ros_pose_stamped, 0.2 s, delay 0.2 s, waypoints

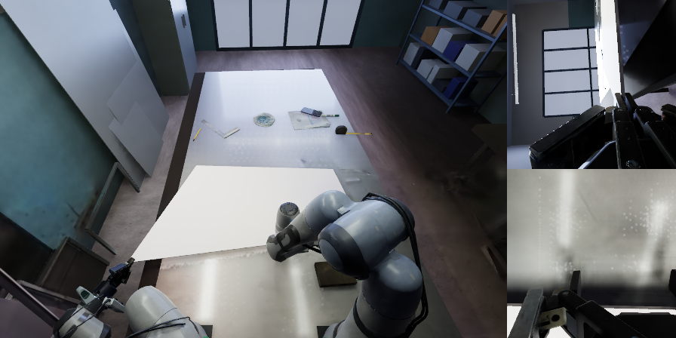R 376 -92 13, 0 -1 -100, -16 99 -1, 88. L 292 590 61, 90 -44 -2, 0 4 -100, 5. Camera -128 31 1109, 68 1 -73, 1 -100 -1
right_pose: {position: {x: 0.3760, y: -0.0923, z: 0.0133}, orientation: {x: 0.080, y: -0.997, z: 0.003, w: 0.000}}
right_gripper: {position: 0.0880}
left_pose: {position: {x: 0.2919, y: 0.5899, z: 0.0613}, orientation: {x: -0.367, y: 0.614, z: -0.586, w: 0.381}}
left_gripper: {position: 0.0054}

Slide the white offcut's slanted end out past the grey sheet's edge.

right_pose: {position: {x: 0.3746, y: -0.0926, z: 0.0137}, orientation: {x: 0.078, y: -0.997, z: 0.000, w: -0.001}}
left_pose: {position: {x: 0.2928, y: 0.5910, z: 0.0597}, orientation: {x: -0.366, y: 0.616, z: -0.585, w: 0.380}}
left_gripper: {position: 0.0000}
